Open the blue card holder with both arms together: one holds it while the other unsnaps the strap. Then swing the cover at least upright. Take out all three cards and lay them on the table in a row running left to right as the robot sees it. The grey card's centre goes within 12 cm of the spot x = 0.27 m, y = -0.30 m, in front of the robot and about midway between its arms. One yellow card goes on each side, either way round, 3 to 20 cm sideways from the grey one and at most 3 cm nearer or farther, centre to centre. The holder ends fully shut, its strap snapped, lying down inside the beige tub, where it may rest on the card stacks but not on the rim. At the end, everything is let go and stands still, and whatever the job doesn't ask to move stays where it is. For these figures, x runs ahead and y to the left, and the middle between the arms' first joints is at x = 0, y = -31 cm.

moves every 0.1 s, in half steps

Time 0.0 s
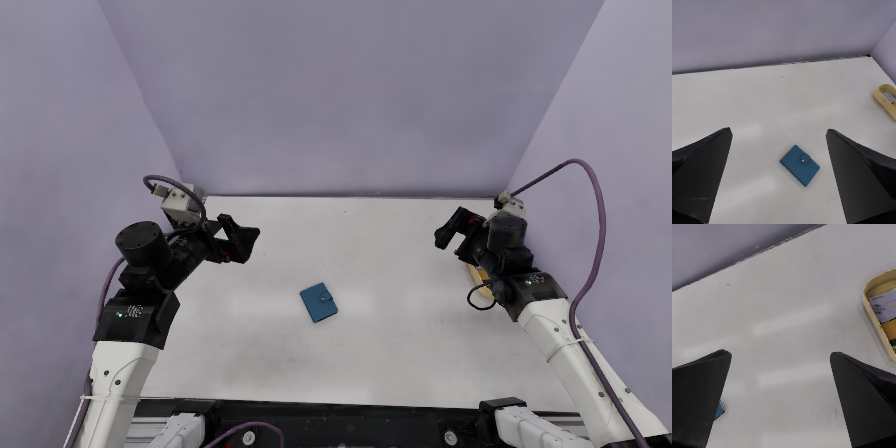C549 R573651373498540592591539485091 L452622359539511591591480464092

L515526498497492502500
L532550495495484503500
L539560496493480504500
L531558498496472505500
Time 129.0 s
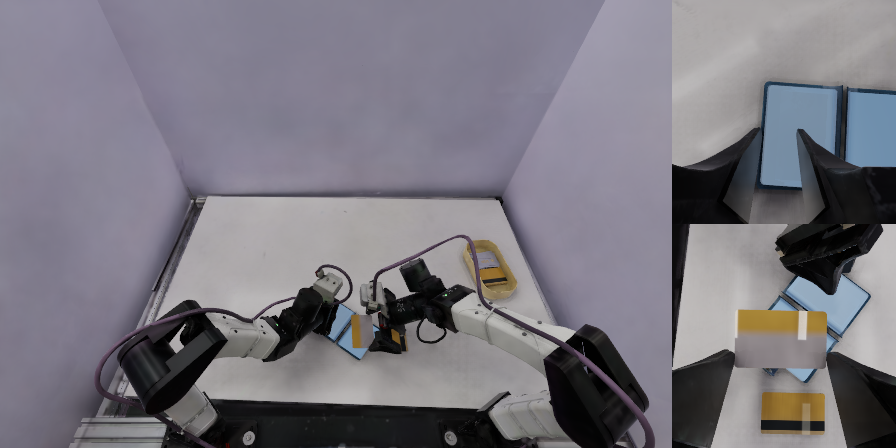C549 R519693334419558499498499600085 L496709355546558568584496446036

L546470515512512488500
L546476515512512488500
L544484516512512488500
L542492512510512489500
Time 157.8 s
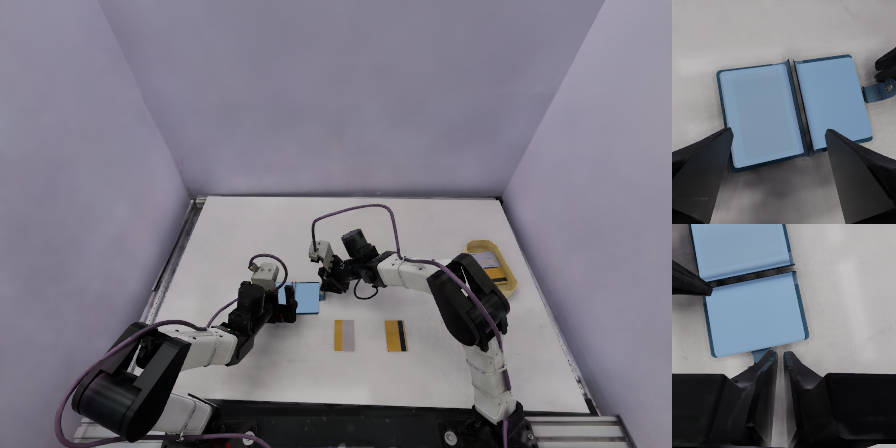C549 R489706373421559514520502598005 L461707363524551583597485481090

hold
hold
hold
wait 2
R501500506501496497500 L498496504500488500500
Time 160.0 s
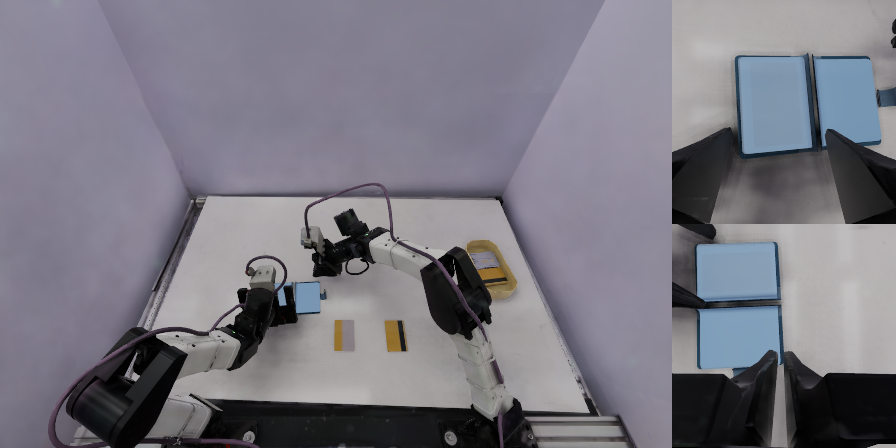C549 R483699381418557501500498600005 L459708360509554584599486498090

R495552487490498494500 L492494510506494499500
R494552485490498494500 L492490510508494498500
R495546487491498493500 L493488511508494498500
R497530490495498496500 L493488511509494499500
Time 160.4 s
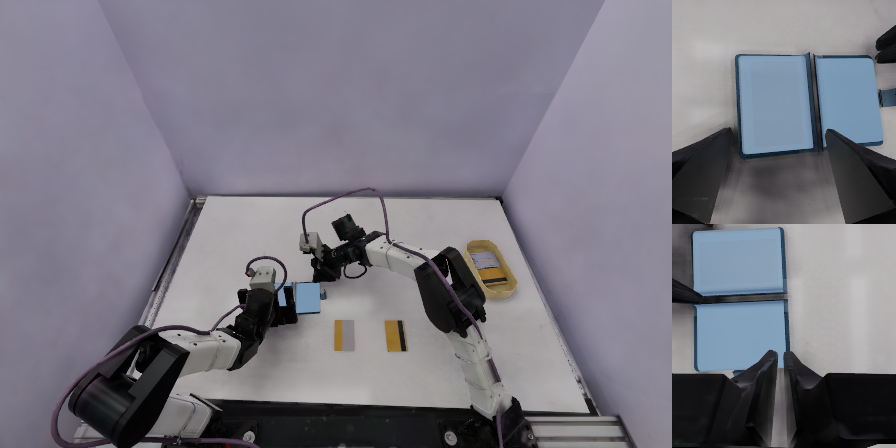C549 R483706379420560498499502600005 L459708360509553584599485499090

R500508496 L492490510506496499500
R501494502 L494494506
R501492502 L495498503
R501494502
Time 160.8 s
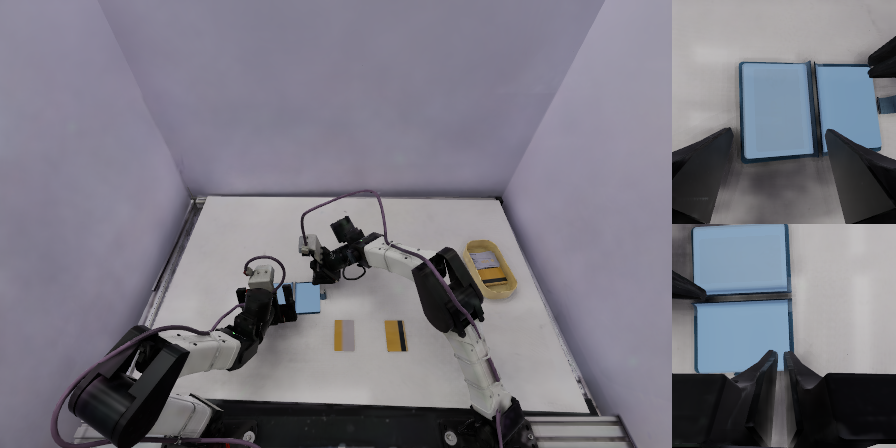C549 R482707378420560497499503600005 L459707361508551586599485500090

R501494502
R501494502
R501494502
R501494502
R501494502
R501494502
R501494502
R501504502501496502500 L502504496498494501500
R499514503500490500500 L504506495498486501500
R498522504500490500500 L504508495498488501500
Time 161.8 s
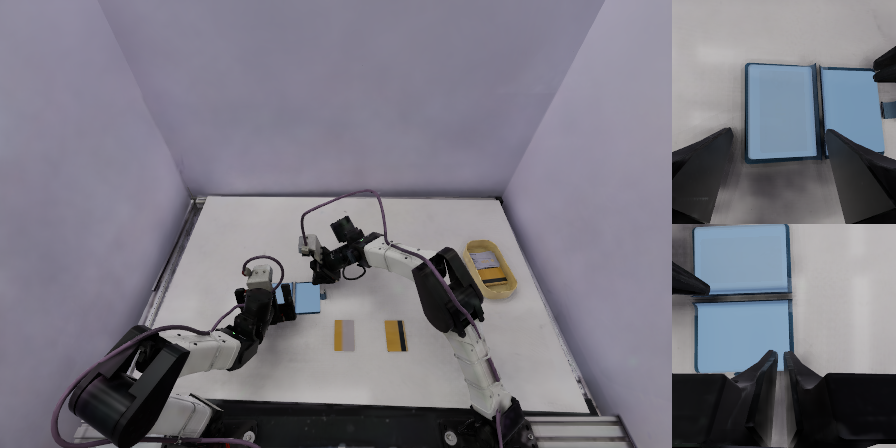C549 R482707378420560497498503600005 L458707362506550586599485503090

R497528502500492500500 L504510495498490501500
R502546496497496499500 L503508498
R505556492494496497500 L504506500
R506554494495498499500 L507504500
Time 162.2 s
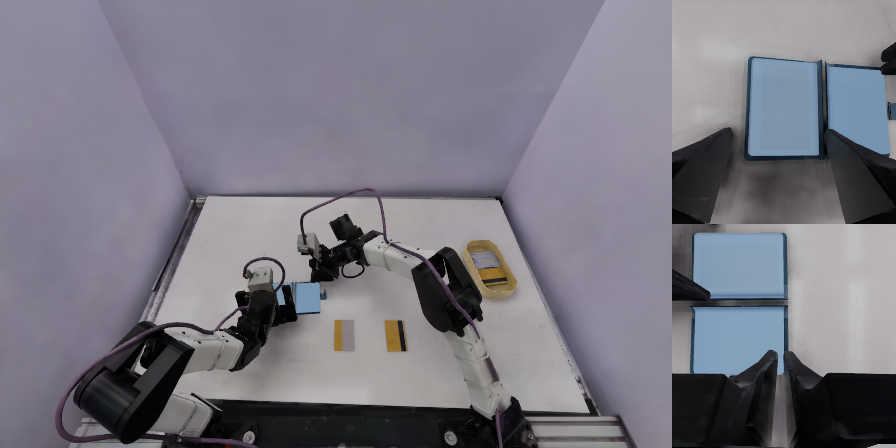C549 R481706379419559497496500600005 L458709361502552586599486507090

R507558491494498497500 L508500502
R508560493494498497500 L510498501
R508562493494498497500 L510496501
R507560491494498497500 L510496501
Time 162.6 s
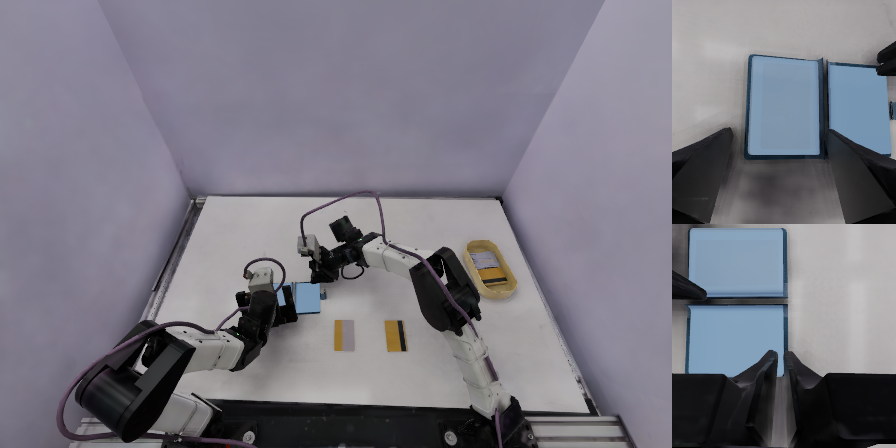C549 R481708380419559496496500600005 L458709361501552586599486507090

R508554490494498497500 L508496502
R508548490494498497500 L505496504
R508544490495498499500 L503496505
R508544490495498499500 L503496505
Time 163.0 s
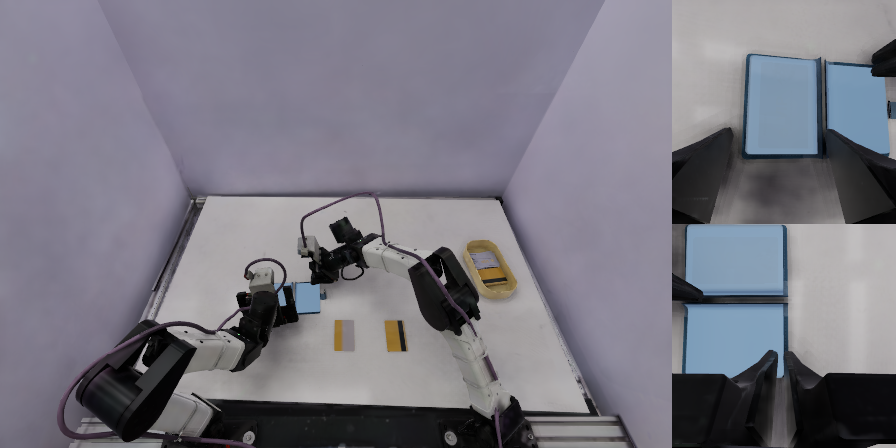C549 R481709380419559496496500600005 L458709361501552586599486507090

R508544490494498497500 L504496502
R508540493494498497500 L504496502
R506530494 L504496502
R507530496 L502496503
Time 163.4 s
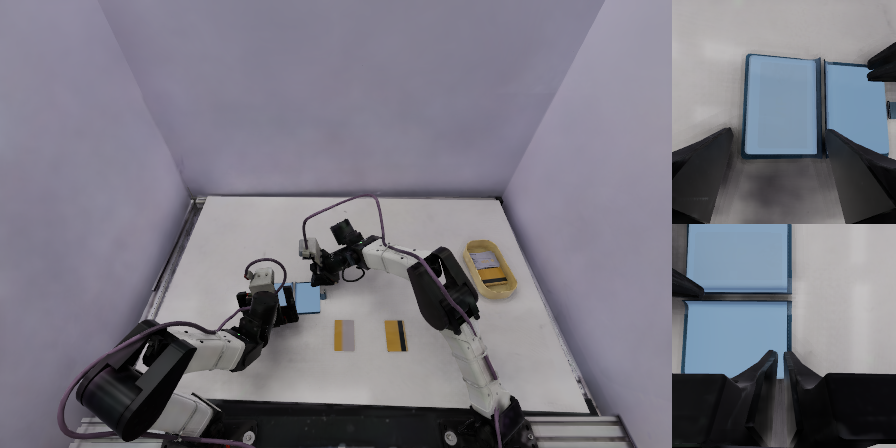C549 R481710379418557495494501600005 L458709361501551586599486507090

R507528496 L502498503
R507528496499502494500 L502496503
R507528496499502494500 L502498503
R507526496498502492500
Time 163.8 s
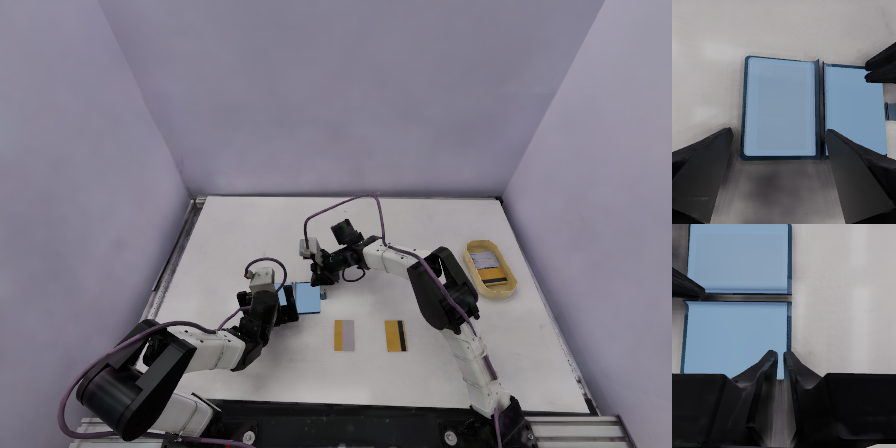C549 R481710379418556494494501600005 L459709361501551586599485507090

R507528496498502492500
R509528495498502492500
R507528496498502492500
R509528495498502492500
R509528495498502492500 L504500500
R509526495498502492500 L510500501
R507526496498504492500 L517500502
R509528495498504492500 L519500500
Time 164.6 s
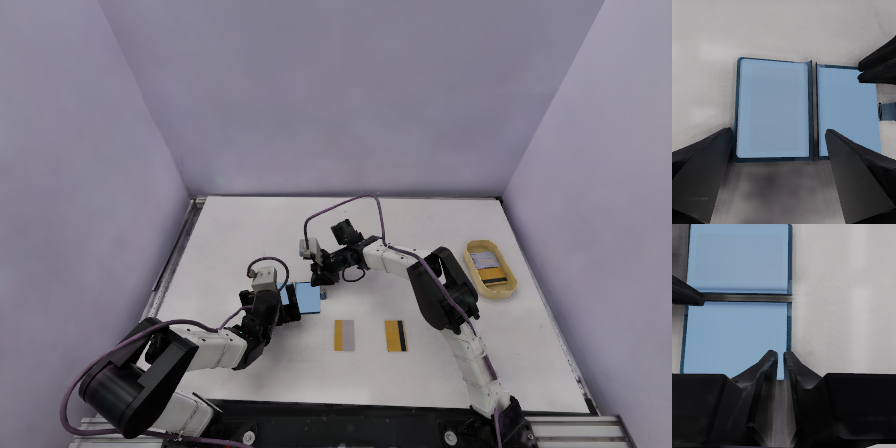C549 R481710379418556494493501600005 L461709362503551586599485506090

R509528495498504492500 L511502498
R509526495498504492500 L508502498
R509526495497502490500 L515502498
R509526495497504490500 L515502498
